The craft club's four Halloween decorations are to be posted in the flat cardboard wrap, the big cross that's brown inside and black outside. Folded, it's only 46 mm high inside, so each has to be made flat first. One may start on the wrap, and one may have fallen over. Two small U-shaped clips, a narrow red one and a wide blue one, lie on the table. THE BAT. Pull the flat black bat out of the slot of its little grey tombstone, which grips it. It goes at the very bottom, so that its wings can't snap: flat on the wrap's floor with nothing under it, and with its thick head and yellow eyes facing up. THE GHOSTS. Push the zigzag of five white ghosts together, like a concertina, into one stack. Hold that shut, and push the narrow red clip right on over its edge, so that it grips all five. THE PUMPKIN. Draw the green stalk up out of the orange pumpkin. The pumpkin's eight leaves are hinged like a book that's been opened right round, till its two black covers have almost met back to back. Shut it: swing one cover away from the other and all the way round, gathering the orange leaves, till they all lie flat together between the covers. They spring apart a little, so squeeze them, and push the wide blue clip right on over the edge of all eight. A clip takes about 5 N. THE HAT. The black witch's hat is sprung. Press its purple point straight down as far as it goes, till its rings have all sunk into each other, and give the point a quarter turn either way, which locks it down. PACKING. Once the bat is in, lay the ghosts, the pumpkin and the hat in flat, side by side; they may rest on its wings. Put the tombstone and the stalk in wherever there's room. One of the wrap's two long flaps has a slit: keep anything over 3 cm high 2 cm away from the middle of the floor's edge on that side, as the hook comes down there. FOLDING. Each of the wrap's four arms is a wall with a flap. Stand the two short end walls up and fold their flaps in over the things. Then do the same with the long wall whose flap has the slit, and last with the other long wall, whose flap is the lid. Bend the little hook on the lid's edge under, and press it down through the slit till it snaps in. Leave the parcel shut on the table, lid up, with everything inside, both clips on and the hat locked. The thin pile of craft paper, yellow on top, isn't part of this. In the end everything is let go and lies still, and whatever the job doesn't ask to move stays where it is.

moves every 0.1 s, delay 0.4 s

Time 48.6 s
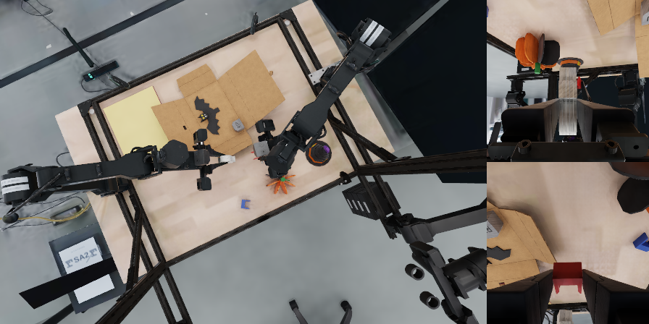C585 R512683273452587489525501403027 L486673268586550510488501599018

R496496497500503500490
R496496498500503500490
R497496498500503500490
R498496498500503500490
R497496498
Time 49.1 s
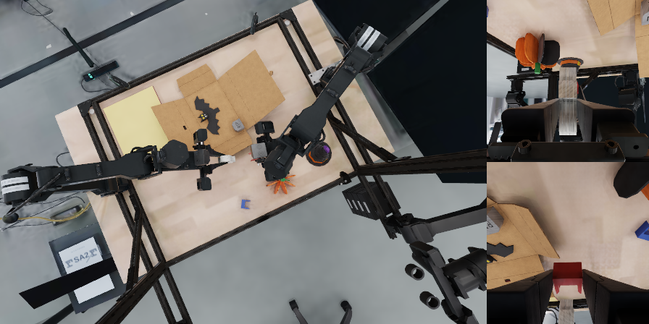C585 R510681271452587491519501402027 L486673268586550510488501599018

R497496498500502500490
R497497498500502500490
R498497498500502500490
R497497498500502500490
R498497498500503499490
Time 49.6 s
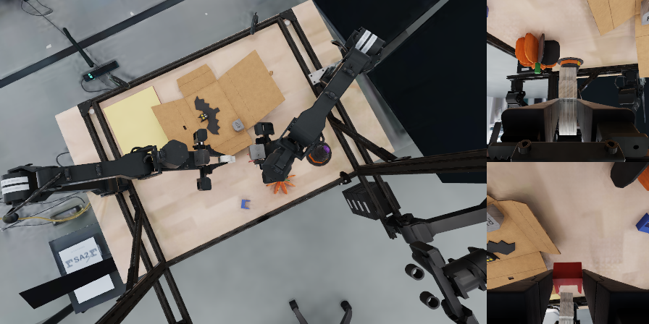C585 R508679270451587493516501401027 L486673268586550510488501599018

R498496498
R497496499499502500490
R497496498499502501490
R499499499
hold
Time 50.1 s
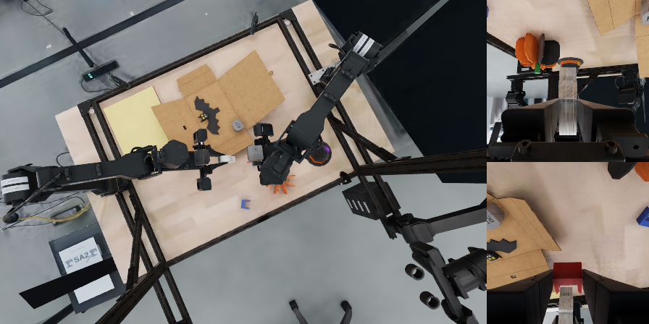C585 R507677269452587495511501401027 L486673268586550510488501599018

hold
hold
hold
hold
hold
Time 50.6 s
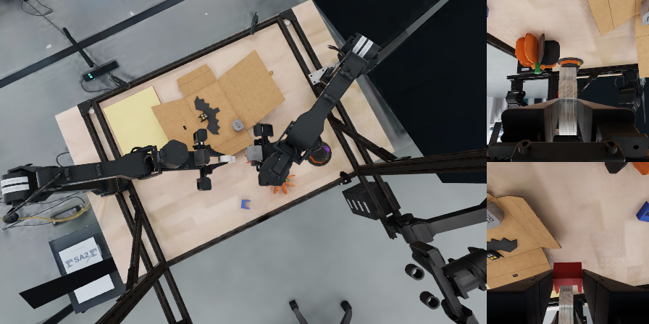C585 R507677269451587496510500400027 L486673268586550510488501599018

hold
R494499500
R488498500
R490498500
R491498500
R490498500
R490497499
R491498499
R492499498
R492499499
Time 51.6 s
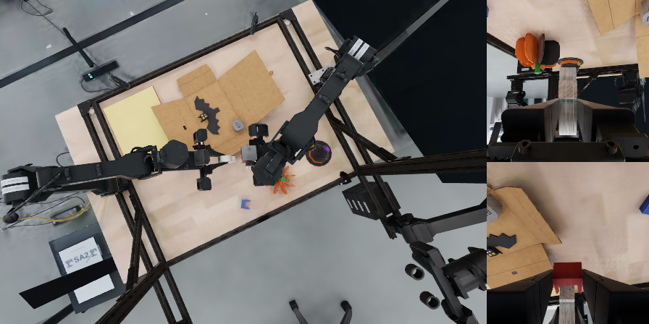C585 R501676269451587496509500400027 L486673268586550510488501599018

R493499500
R494499500
R495500499
R495500499
R496500499
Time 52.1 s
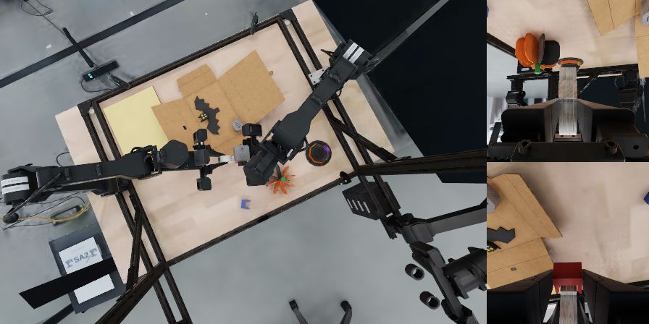C585 R497676269451587496509500400027 L486673268586550510488501599018

R495499499
R495499499
R495499499
R495499500
R495499500
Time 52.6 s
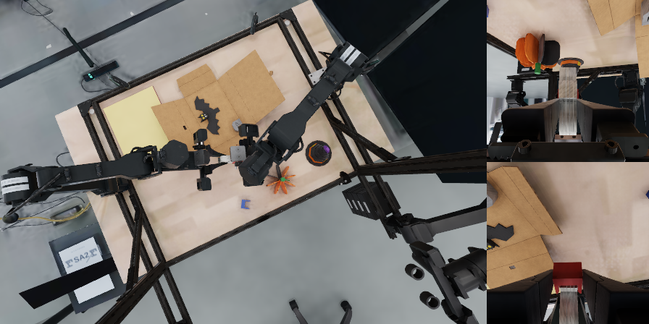C585 R495676268451587496509500400027 L486673268586550510488501599018

R495500500
R495499499
R495500499
R495499499
R496498500
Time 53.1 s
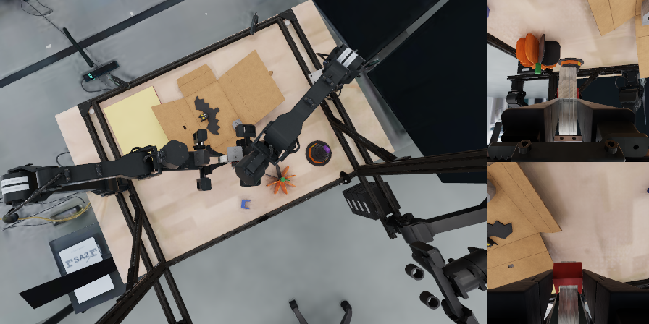C585 R493676268451587496509500400027 L486673268586550510488501599018

R496498500
R497498500
R497498500
R497498501
R497498501
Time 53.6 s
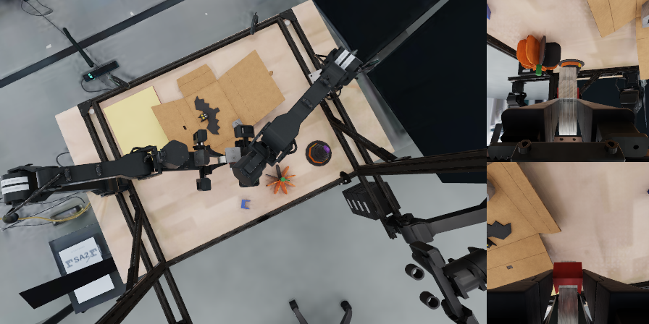C585 R493676268453588496510501401027 L485673268586550509488501599018

R497498501
R497498501
R497498501 L501498500
R500498501500501501514 L501498500
R503498501500501501505 L501498501
R504498501
R504500500500500500513
R501500500500500500515
R500499500500500500510
hold
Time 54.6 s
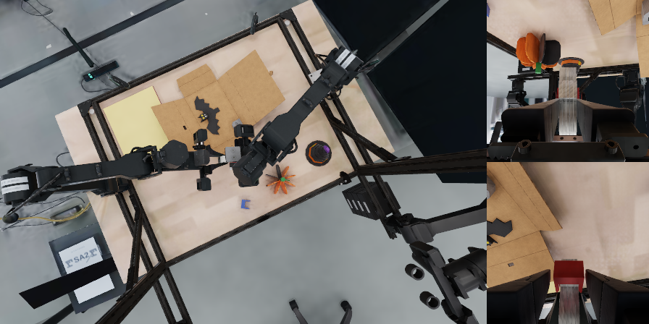C585 R492676268451587496509501400034 L486672268586549510488501599018

hold
hold
hold
L501500498508501500490
L500501498516500502490
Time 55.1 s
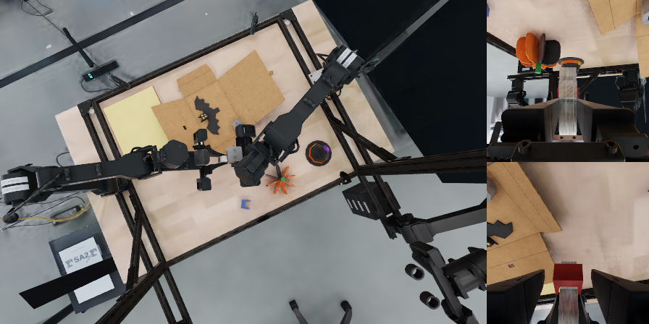C585 R493676268451587496509501400047 L486673268586549510488501599018

L500500498521500502490
L500500499520499502490
L500500498520499502490
R500500499 L500501498520499502490
L500502499520499502490
R501501500 L500501499520500502490
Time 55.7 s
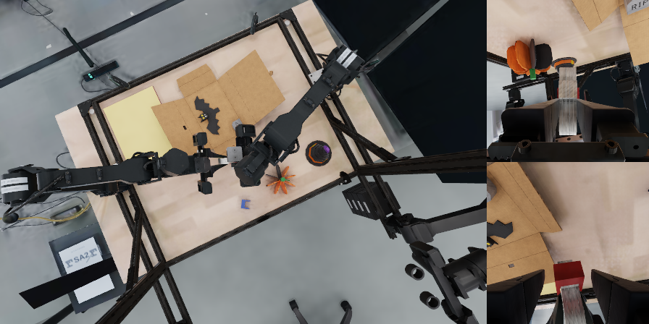C585 R493676268451587496509501400047 L486673267585548521490476597018

L500501499520500502490
L500502498521499502490
L500502499521499503490
L499501499520499503490
R501500500 L500501499520499502490
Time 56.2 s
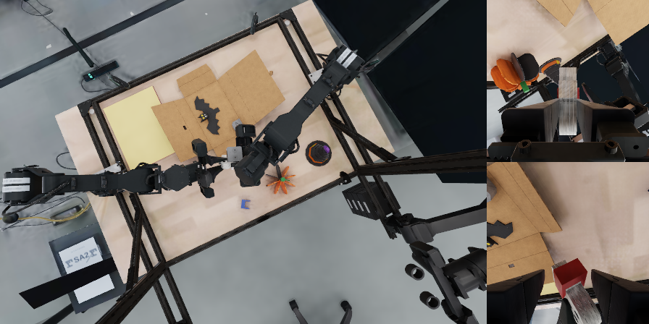C585 R493676268452587496509501400047 L486673267584540537491444582018

L500501499520499502490
L500502500520500502490
R501500500 L499502499520500502490
L499502499521499502490
L500502499521499502490
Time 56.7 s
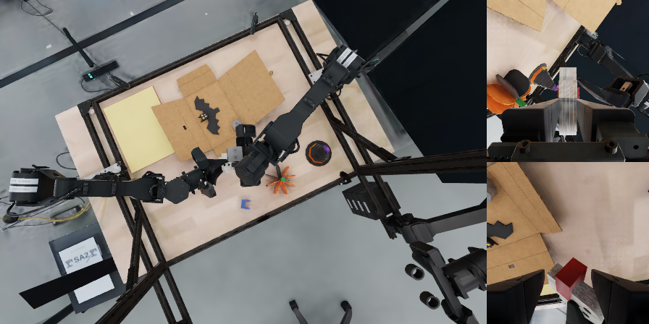C585 R493676268452587496509501400047 L486673266583527549493418557018

R500501500 L500502500520499502490
L499502500520500502490
R501500500 L499502500520499502490
L499502500521499503490
R501501500500500500487 L500501500512499502490
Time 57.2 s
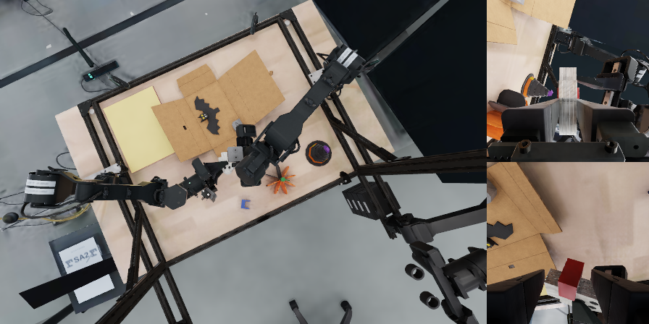C585 R494676268452587496509501400047 L486674265582511556496403525018

R500500500500500500487 L500501500504500501490
R500500500500500500491
hold
hold
hold
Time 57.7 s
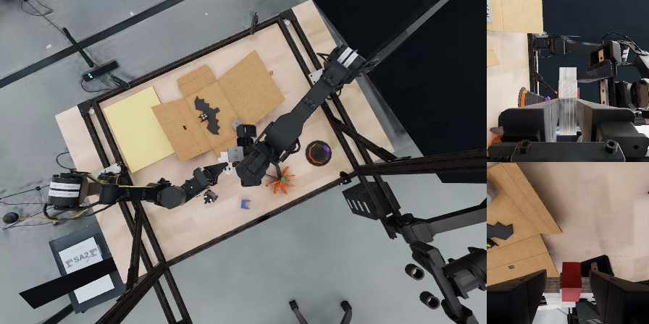C585 R494676268451587496509501400039 L486674265582499558499400500018

hold
R500500500500500500466
R500500500500500500466
R500500500500500500478
R500500500500500500483
R500500500500500500483
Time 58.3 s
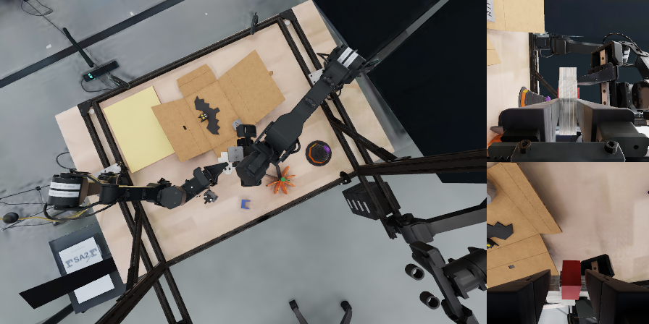C585 R494676268451587496509501400022 L486674265582499558498400501018

R500499500500500500483
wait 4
L500500500500500500518
L500499501500500500518
L500500500500500500515
hold
hold
hold
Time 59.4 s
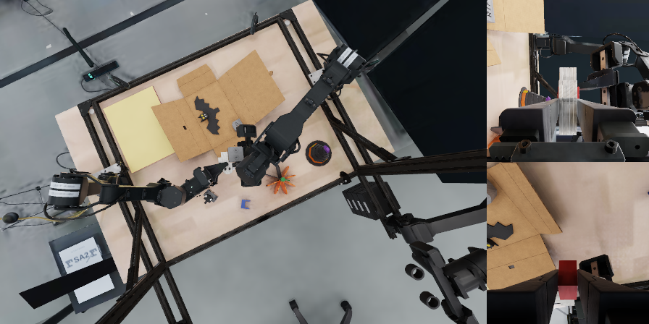C585 R494676268451587496509501400017 L486674265582499558499400500033

hold
L495500496
L490500493
L488501491
L488500491
L488501492
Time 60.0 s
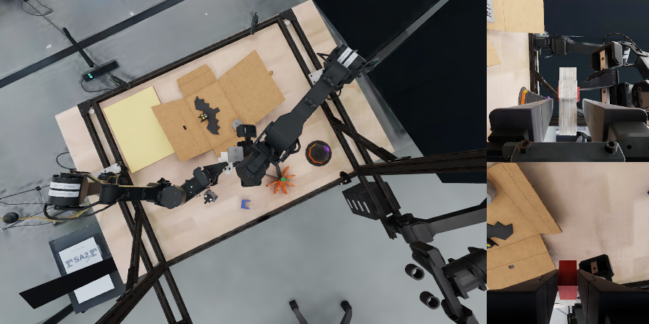C585 R494676268451587496509501400017 L486674265582499558498400500035

L487502492
L489501493
L490496496
L490491498
L489490498
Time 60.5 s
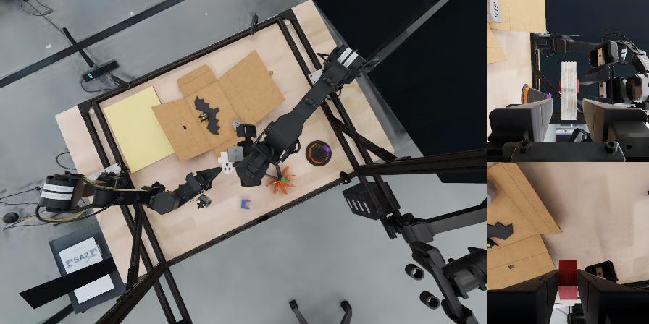C585 R494676268451587496509501400017 L480675260582499558498400500035

L490490499
L490490499
L490489499
L489489499
L491491499
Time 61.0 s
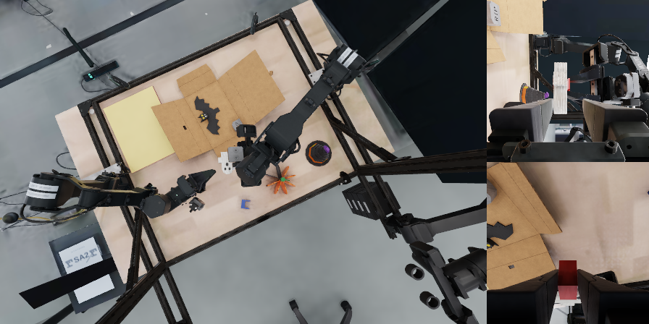C585 R494676268451587496509501400017 L475671259582499558498400500035

R500497503500498500490 L495495500
R499494506501497499490
R498492507501497498490
R499493506501498498490
R499494505500498498490
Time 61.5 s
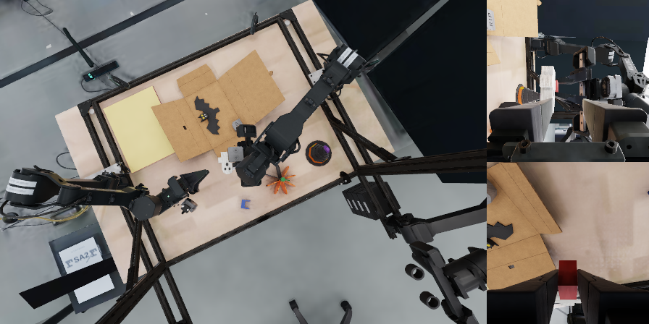C585 R494676268452587496509501400017 L471666258582499558498400500035

R499494505500498498490
R499494504
R499495504501498499490
R499496503
R499496504
